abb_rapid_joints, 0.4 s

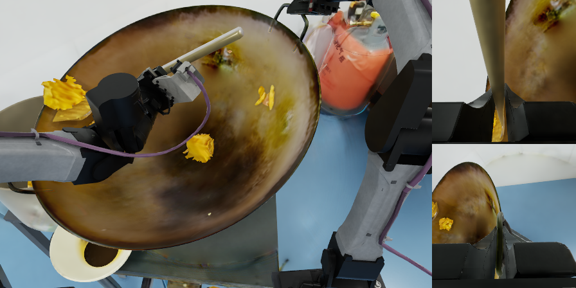R joints -8 108 117 -40 -37 2, 505 -276 1097, 76 50 -41, 38 -86 -34, 8. L joints -51 91 51 41 -36 53, 378 43 1017, 97 -26 1, -14 -59 -79, 12. Camera -142 -40 1418, 63 -8 -77, -8 -100 4
T_ROB_R: MoveAbsJ [-8.0,107.9,117.3,-39.9,-37.1,2.3], vmax, fine, tool0;
T_ROB_R: g_MoveTo 7.8;
T_ROB_L: MoveAbsJ [-50.8,91.1,50.8,41.4,-36.0,53.4], vmax, fine, tool0;
T_ROB_L: g_MoveTo 12.2;

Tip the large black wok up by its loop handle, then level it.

T_ROB_R: MoveAbsJ [-7.5,108.3,116.5,-40.3,-38.6,2.7], vmax, fine, tool0;
T_ROB_R: g_MoveTo 0.0;
T_ROB_L: MoveAbsJ [-42.7,82.4,61.1,23.2,-33.7,44.6], vmax, fine, tool0;
T_ROB_L: g_MoveTo 0.0;
